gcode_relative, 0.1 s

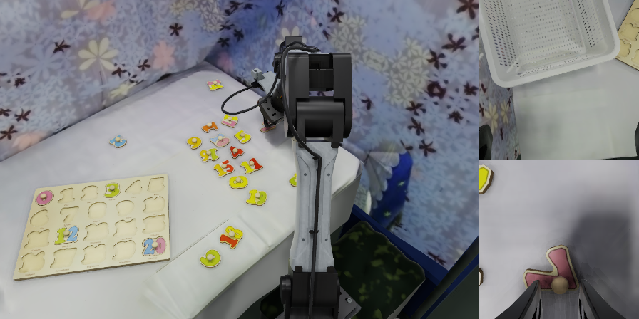R 422 -515 28, 36 -1 -93, -6 -100 -1, 29. L 267 275 313, 48 1 -88, 1 -100 0, 98. Camera -130 6 707, 54 -41 -74, -61 -80 0

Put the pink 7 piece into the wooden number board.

T1 G91 G1 X-0.4 Y0.1 Z-0.9 A0.0 B0.0 C0.0 S28.2
